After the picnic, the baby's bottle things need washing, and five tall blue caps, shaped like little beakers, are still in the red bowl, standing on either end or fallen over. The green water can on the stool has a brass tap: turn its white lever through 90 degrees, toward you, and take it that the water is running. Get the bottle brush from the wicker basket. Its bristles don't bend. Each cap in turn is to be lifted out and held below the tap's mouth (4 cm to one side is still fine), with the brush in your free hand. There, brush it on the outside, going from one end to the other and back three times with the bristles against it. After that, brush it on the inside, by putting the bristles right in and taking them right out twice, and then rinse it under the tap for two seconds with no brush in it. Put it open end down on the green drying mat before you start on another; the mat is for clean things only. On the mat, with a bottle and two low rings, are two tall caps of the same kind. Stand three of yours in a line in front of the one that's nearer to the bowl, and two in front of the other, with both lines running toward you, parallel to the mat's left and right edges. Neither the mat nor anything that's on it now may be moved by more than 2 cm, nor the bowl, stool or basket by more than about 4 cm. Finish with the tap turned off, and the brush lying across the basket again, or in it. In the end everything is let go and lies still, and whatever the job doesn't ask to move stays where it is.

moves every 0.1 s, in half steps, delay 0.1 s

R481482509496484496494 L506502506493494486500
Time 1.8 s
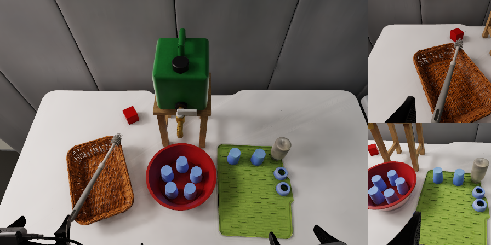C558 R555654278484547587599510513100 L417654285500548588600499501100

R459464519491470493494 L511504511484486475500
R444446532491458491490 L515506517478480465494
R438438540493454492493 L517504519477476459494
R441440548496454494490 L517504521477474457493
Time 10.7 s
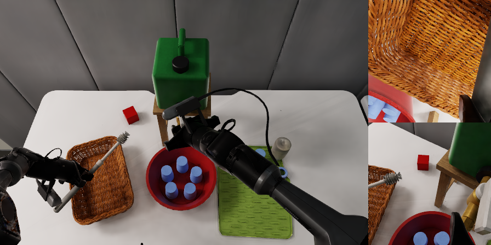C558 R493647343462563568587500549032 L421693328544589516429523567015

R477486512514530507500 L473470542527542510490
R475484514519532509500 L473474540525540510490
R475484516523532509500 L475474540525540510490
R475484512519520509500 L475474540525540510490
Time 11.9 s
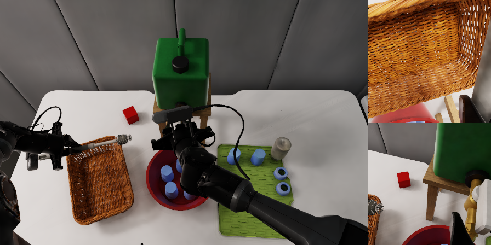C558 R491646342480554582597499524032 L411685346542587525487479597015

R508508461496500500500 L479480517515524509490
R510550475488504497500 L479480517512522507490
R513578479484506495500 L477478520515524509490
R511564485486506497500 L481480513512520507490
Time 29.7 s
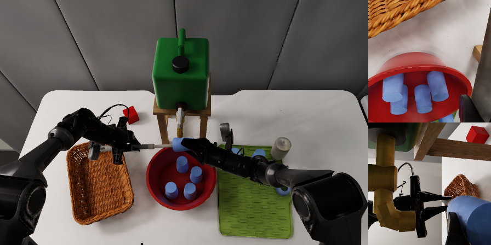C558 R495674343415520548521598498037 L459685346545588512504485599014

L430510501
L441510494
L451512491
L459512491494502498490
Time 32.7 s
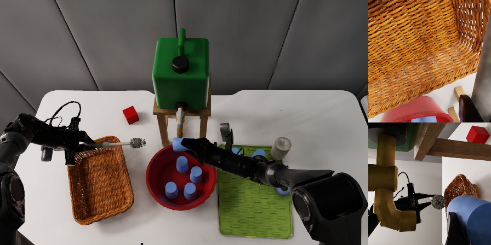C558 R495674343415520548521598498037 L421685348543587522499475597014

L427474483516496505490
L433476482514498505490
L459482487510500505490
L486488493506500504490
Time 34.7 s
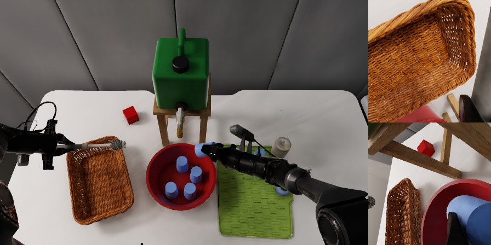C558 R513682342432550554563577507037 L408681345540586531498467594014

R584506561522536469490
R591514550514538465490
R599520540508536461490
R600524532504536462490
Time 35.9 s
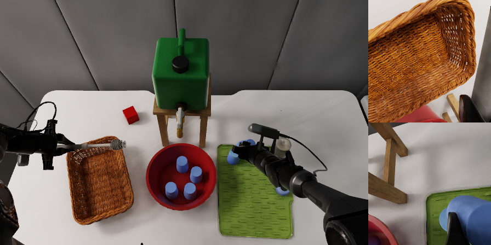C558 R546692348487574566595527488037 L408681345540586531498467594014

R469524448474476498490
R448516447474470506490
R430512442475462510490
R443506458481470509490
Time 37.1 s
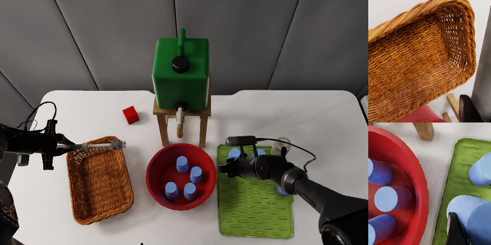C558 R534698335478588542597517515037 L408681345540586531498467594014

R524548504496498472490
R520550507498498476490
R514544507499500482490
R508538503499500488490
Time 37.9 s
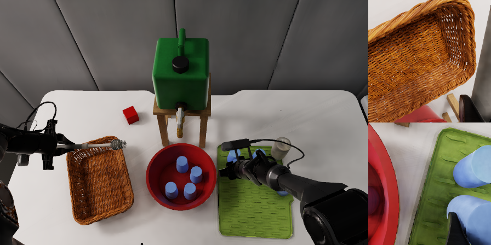C558 R538708337493590542598499517037 L408681345540586531498467594014

R505534490496500496490
R505534490496500496490
R505530488494500496490
R505522488494500498490
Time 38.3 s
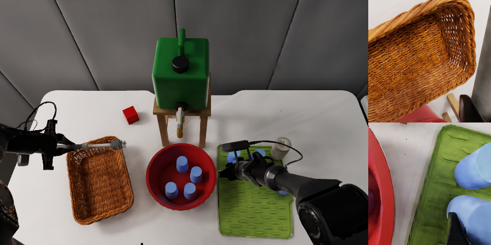C558 R538711338494590543598499517037 L408681345540586531498467594014

R505518488494500498490
R505516488
R505516488494502498490
R505516488494502498490
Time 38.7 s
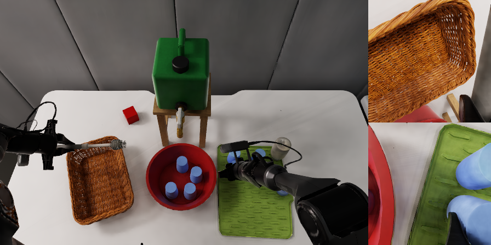C558 R538711337493590543598499518037 L408681345540586531498467594014

R505514490
R503508492
R502504496
hold
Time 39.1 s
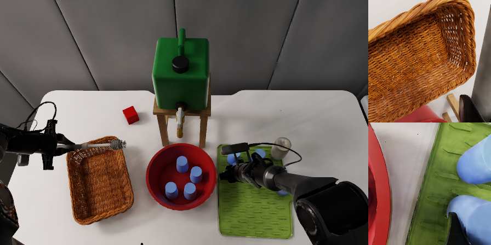C558 R538713336494591541598498518037 L408681345540586531498467594014

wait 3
R502500500500500498520
R502500500500500498520
R500500500500500500517
hold
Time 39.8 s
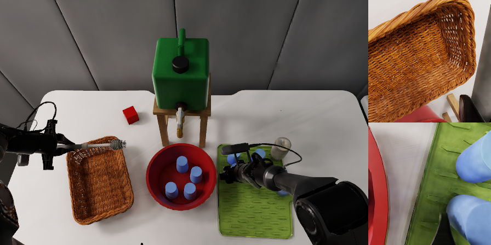C558 R539713336495591540599499517054 L408681345540586531498467594014

hold
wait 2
R502466494502504500500
R503432488502508500500
R484422469500512500500
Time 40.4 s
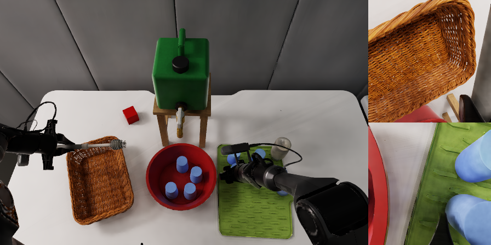C558 R539711336495591541599498516055 L408681345540586531498467594014

R463430454498514504500
R457450459498512504500
R446466469498514504500
R432476478500516504500
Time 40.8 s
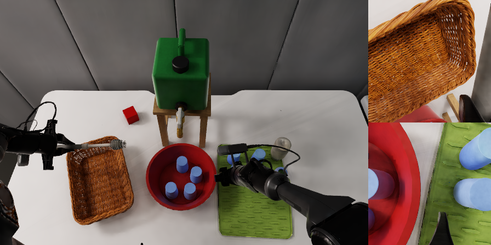C558 R534702329497592539599498512055 L408681345540586531498467594014

R431478488502516504500
R426478503504514502500
R429484511504512500500
R433488514504512500500
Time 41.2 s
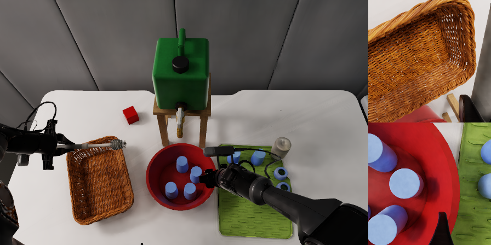C558 R522699327499592540600499505055 L408681345540586531498467594014

R453490511502510500500
R460492509502508500500
R466492508502506500500
R468494508502508500500
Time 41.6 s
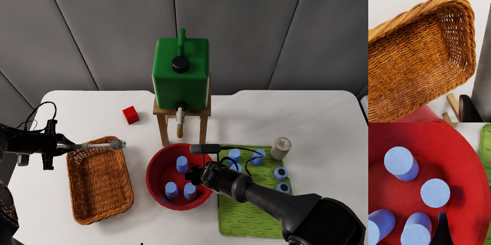C558 R513698329500591541600500501055 L408681345540586531498467594014

R472494508502506500500
R476494508
R480494507504504500500
R482494507
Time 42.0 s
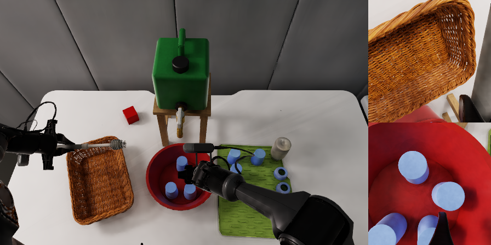C558 R509698329501591541600500499055 L408681345540586531498467594014

R482494507
R482492507
R486492507502504500500
R492494505
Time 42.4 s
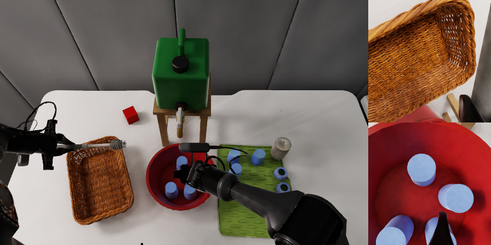C558 R506698330501591542600500498055 L408681345540586531498467594014

R498496504
R500496502
R500496504
R500496504
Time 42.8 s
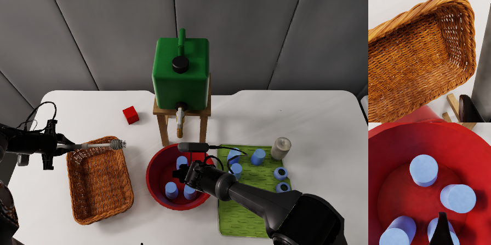C558 R505698330502591542600500497055 L408681345540586531498467594014

R500496504
R498496502
hold
hold
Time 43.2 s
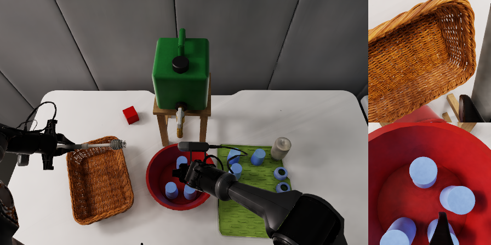C558 R505697330502590543600500496055 L408681345540586531498467594014

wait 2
R501528508
R499558518
R499558518
R499558518
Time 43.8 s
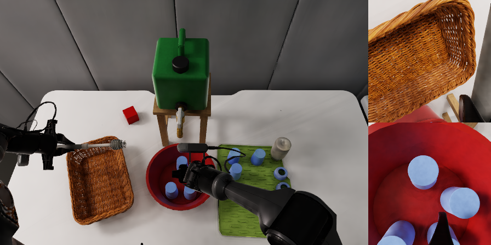C558 R505702331503591542600498496055 L408681345540586531498467594014

R501556518
R503554518
R505550516
R505532510
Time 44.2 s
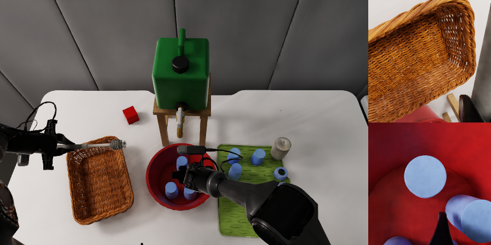C558 R505711334503590543600498497055 L408681345540586531498467594014

R504518506
R502508502
R502506500
R504506500498500502460
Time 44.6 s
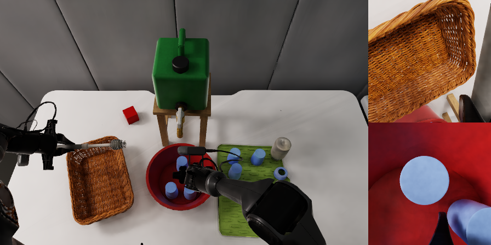C558 R505713335503590543600498497055 L408681345540586531498467594014

R504504500498500502460
R504504500498500502460
R504504498498500500466
R504504496498500500466
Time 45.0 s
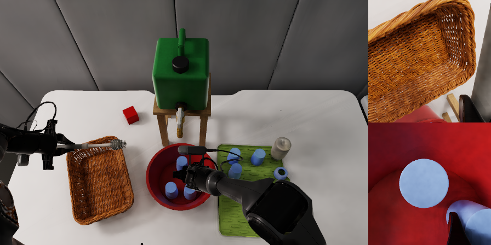C558 R505713336502590543600499496035 L408681345540586531498467594014

R504504496498500500466
R500474494503502516490
R497446490508504530490
R496422494513506541490
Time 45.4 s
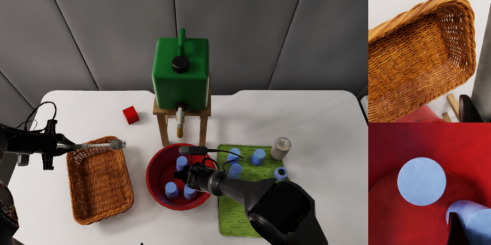C558 R506713335499590543600503497035 L408681345540586532498466594014

R488406505519506549490
R487406517523506551490
R487412523523508551490
R488416527521506549490
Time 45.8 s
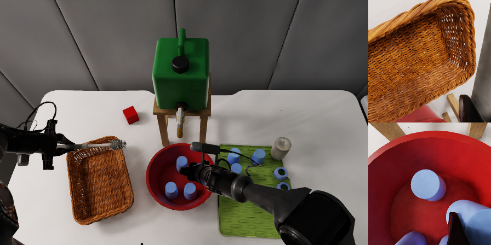C558 R506701334480584550596527494035 L408681345540586532498466594014

R486418527521502549490
R481424521517498551490
R477430516513496551490
R473440510507494550490 L531502508496502498490
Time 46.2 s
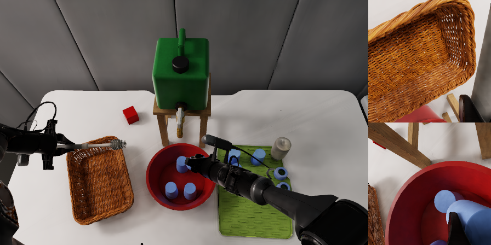C558 R505691338461572558586552494035 L408681345540586532498466594014

R468446506505490548490 L559504514492504497490
R470456504504490536490 L559504516492502497490
R470460502502490536490 L563506520492502497490
R470466502498490538490 L566510522490502499490
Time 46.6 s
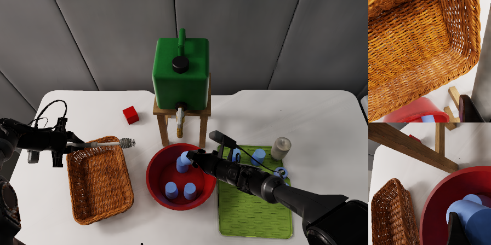C558 R502685339444559558571571497035 L416681347542586528499469595014

R474474502498490532490 L555510520492500499490
R474476502498490532490 L561512520490500499490
R474474502498490534490 L568514524490502499490
R478476503498490530490 L557512520490502501490
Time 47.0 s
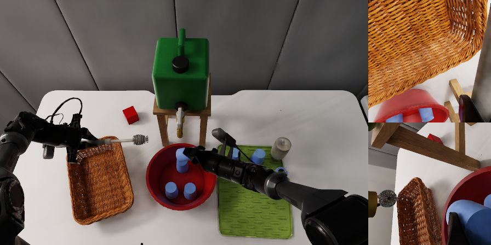C558 R498681340432548555557582498035 L427682350544586524500473596014

R482476505498490532490 L559512520490502499490
R484476507498492532490 L557512520490500499490
R485472509500492532490 L557512520492500499490
R484476507501494522490 L537510514494500500490
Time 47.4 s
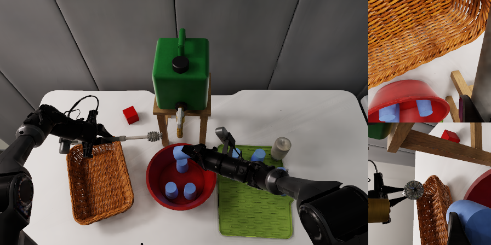C558 R497679340423538551542591497035 L438683353546587519501478598014

R488476507501494520490 L529508512494500502490
R491476511503496518490 L525508512
R493476512503496518490 L527510512494502500490
R493476510505496516490 L525510510
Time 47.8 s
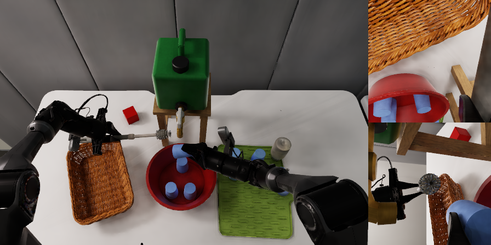C558 R496678341419530550533594496035 L443683354546587517502480598014

R493478510505496514490 L521508509
R493478510503496514490 L519506509
R493478510503496512490 L516506507
R493478509503498512490 L516508507496500500490
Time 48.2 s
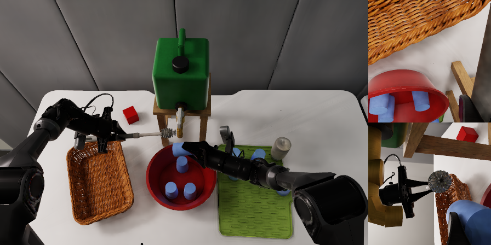C558 R496677342417525549527596497035 L447684355547587516502481598014

R492480507505496510490 L514508507
R492484505505496508490 L508508505
R492486507504498506490 L504506504
R492486507504498504490 L500506504
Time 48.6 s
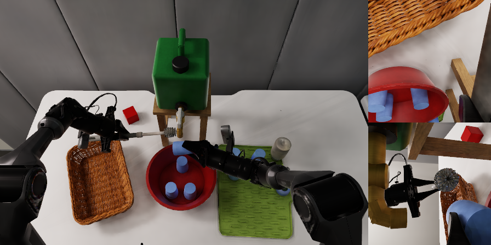C558 R496676342415522549523597496035 L449684356547587515502482598014

R492486507 L500506504
R494488504 L500506502
R494492500 L500506502
R496496498 L498506502
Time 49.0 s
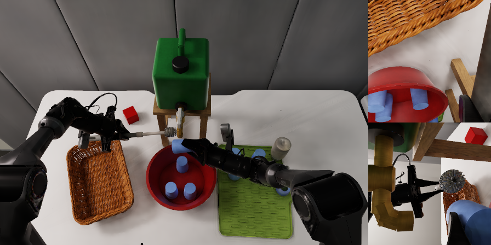C558 R496674343415520549522598498035 L449684356547587515502482598014

L498504502
hold
hold
hold
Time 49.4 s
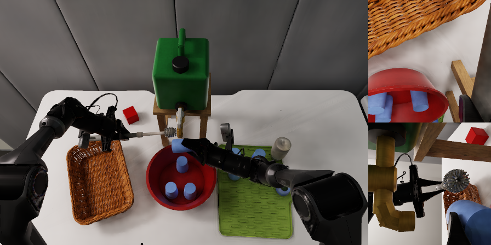C558 R496674343415520549521598498035 L449685357547587514502483598014

hold
L501498490500506504490
L501494482498510506490
L531488482500508506490
L559480482500506502490
L571476485
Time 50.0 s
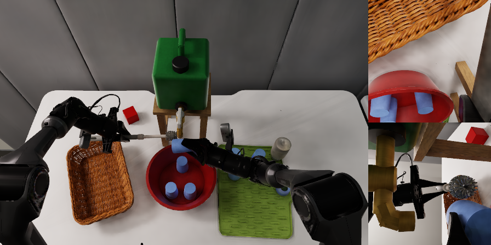C558 R496674343415520549521598498035 L451685355544589512506484598014

L575474489
L578472491
L570474493
L544480495
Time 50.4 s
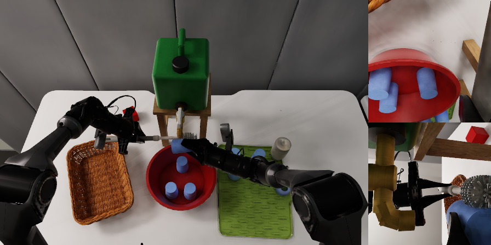C558 R496674343415520548521598498035 L462683353545589510507485599014

L518486499
L474496504
L441502510
L432504508
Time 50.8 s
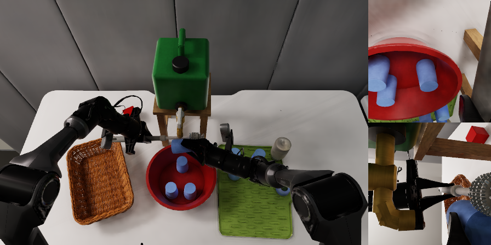C558 R495674343415520548521598498035 L467682353544589511508485599014

L422508505
L420510501
L424510497
L479500491
